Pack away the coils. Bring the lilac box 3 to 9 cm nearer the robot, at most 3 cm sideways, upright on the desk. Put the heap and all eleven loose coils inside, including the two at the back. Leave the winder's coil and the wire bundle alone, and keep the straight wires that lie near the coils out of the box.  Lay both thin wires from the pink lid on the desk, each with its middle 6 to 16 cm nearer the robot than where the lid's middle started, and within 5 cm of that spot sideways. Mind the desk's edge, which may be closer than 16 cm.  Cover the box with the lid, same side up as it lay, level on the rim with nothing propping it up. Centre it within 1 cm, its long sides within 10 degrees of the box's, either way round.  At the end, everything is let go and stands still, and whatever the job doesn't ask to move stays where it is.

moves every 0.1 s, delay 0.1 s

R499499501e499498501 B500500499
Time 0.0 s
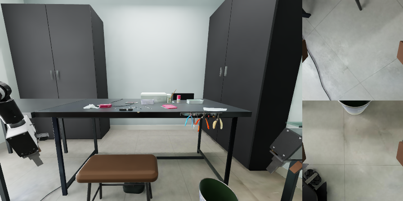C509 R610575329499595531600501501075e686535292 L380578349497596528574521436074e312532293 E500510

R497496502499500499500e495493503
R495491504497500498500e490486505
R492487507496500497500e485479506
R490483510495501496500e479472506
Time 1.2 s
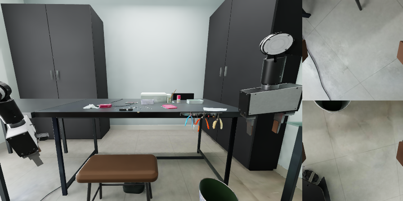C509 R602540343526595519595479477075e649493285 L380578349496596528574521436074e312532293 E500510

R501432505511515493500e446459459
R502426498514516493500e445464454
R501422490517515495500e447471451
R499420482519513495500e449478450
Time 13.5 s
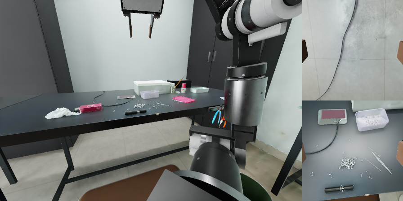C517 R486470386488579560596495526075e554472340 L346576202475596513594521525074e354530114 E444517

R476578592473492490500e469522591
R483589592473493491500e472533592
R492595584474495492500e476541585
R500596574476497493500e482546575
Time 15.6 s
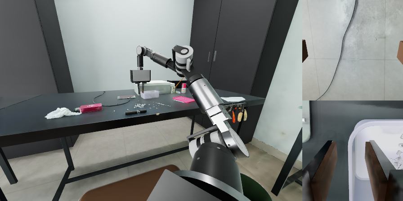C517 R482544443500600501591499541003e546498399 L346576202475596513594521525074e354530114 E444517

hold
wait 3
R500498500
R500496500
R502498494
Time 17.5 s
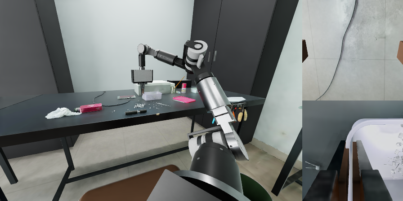C517 R486544431500600501591500541003e557494396 L346576202475596513594521525074e354530114 E444517

R501501500500500500525
R500501500500500500510
hold
hold
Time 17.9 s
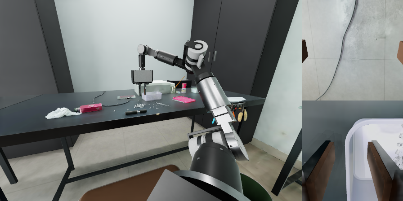C517 R486544431500600501591500541026e556493395 L346576202475596513594521525074e354530114 E444517

hold
R500490500
R500480500
R499478499500500500540
R499478498500500500540
R499488499500500500521
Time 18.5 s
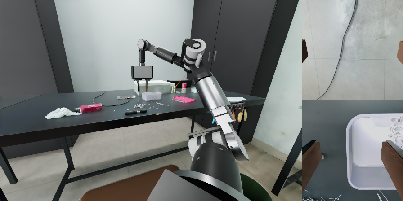C517 R486535431500600500592499540066e554492394 L346576202475596513594521525074e354530114 E444517

R499497499
R500500500
hold
hold
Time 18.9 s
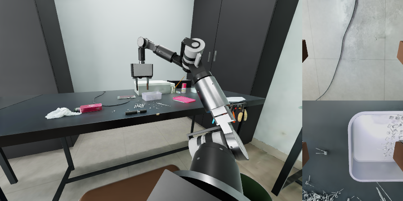C517 R486534431500600500592499540069e553492393 L346576202475596513594521525074e354530114 E444517

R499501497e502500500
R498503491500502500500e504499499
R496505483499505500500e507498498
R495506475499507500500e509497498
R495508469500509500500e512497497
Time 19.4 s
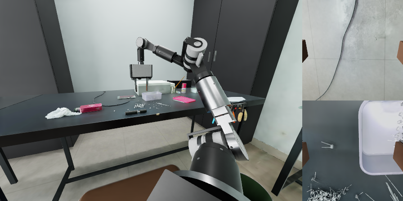C517 R484536423501600500594500534069e555491392 L346576202475596513594521525074e354530114 E444517

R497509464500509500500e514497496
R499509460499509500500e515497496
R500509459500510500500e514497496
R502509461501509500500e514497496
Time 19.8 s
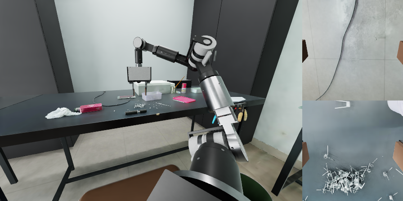C517 R483540406501600499598500519069e560490391 L346576202475596513594521525074e354530114 E444517

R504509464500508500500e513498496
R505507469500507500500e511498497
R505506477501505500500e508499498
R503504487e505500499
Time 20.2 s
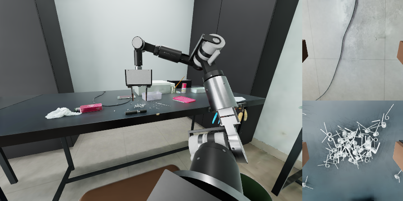C517 R484544393500600500600500508069e565489389 L346576202475596513594521525074e354530114 E444517

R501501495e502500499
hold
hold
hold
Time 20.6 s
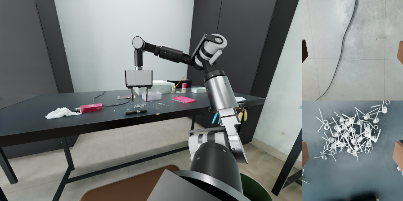C517 R485544392500600500600500508069e566489389 L346576202475596513594521525074e354530114 E444517

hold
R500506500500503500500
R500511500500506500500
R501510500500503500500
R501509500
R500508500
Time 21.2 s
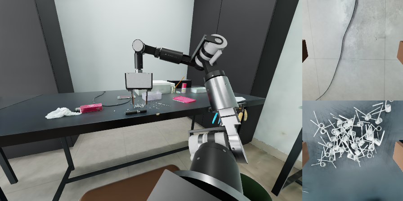C517 R485548392500600500600500503069e566489390 L346576202475596513594521525074e354530114 E444517

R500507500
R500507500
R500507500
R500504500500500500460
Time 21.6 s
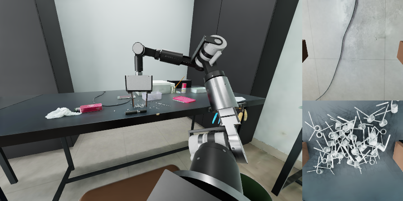C517 R484551392500600500600500503069e567490390 L346576202475596513594521525074e354530114 E444517

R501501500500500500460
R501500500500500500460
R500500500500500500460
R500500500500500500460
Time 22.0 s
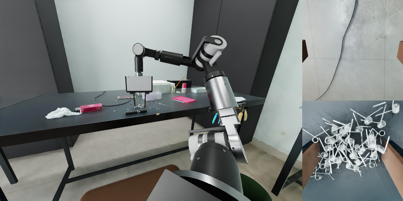C517 R485551392500600500600500503050e567490390 L346576202475596513594521525074e354530114 E444517

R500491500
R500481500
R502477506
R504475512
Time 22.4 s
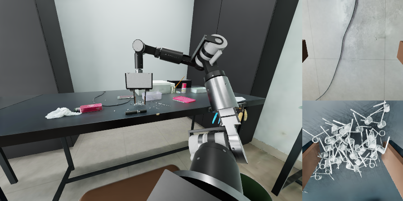C517 R485545393500600500600500503050e566489389 L346576202475596513594521525074e354530114 E444517

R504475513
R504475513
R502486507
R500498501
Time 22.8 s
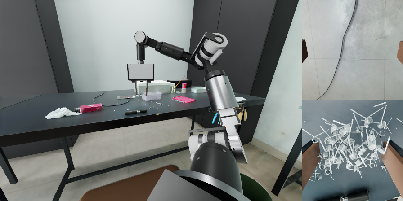C517 R487535398500600500600500503050e565488388 L346576202475596513594521525074e354530114 E444517

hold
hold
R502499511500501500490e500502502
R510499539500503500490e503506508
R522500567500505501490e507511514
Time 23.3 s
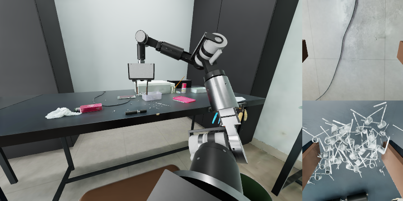C517 R489535405500600501600500501050e566489390 L346576202475596513594521525074e354530114 E444517

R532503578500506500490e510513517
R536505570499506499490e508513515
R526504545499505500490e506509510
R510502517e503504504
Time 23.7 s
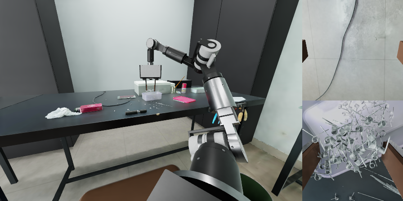C517 R502536433500600500600500493050e569493395 L346576202475596513594521525074e354530114 E444517

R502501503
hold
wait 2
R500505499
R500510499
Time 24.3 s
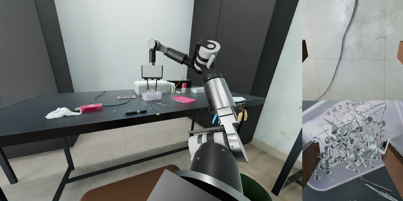C517 R503537433500600500600500493050e570494396 L346576202475596513594521525074e354530114 E444517

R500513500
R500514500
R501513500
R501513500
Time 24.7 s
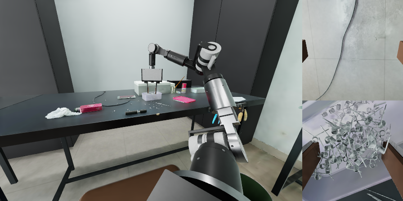C517 R502543433500600500600500493050e572496397 L346576202475596513594521525074e354530114 E444517

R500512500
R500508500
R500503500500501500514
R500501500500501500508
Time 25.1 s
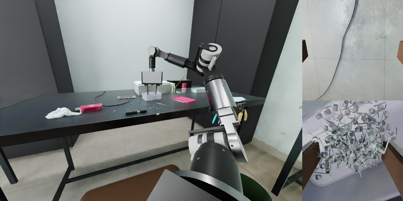C517 R502546433500600500600500493054e574497398 L346576202475596513594521525074e354530114 E444517

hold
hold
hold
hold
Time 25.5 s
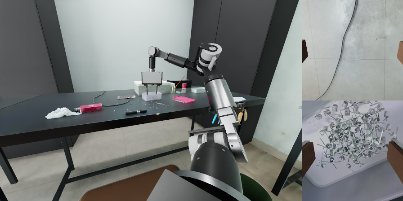C517 R502547433500600500600500492059e573496398 L346576202475596513594521525074e354530114 E444517

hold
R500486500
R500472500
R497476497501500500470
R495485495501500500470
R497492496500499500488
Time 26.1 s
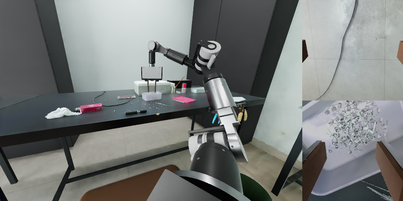C517 R502537432500600500600500492032e570494396 L346576202475596513594521525074e354530114 E444517

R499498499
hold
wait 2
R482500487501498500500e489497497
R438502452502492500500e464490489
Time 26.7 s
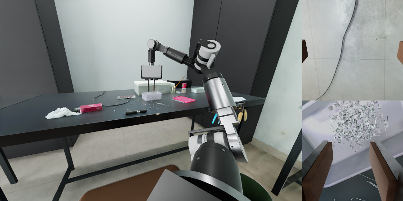C517 R499536430500600501600500493030e564492393 L346576202475596513594521525074e354530114 E444517

R401511407502486500500e437486479
R395523375501482500500e427489471
R417530374498483499500e432494471
R455524413497489498500e455499479
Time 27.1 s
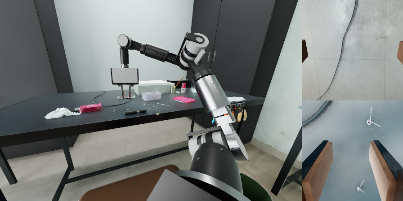C517 R457545383499600501599501517030e543489386 L346576202475596513594521525074e354530114 E444517

R485511465499496499500e481500491
R498502494
hold
hold
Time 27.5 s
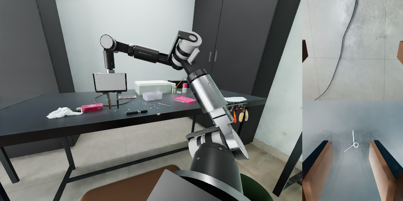C517 R453547374500600500598500520030e535488382 L346576202475596513594521525074e354530114 E444517

hold
R502504500
R505508499
R504508499
R501506500
R500505501
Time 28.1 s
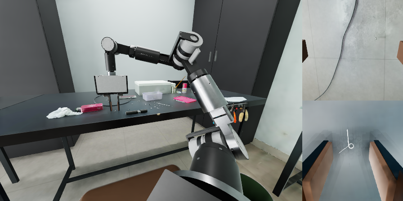C517 R454550374500600500598500520030e536489383 L346576202475596513594521525074e354530114 E444517

R500504500
R500502500500500499476
R500501500500500499476
R500501500500499500494
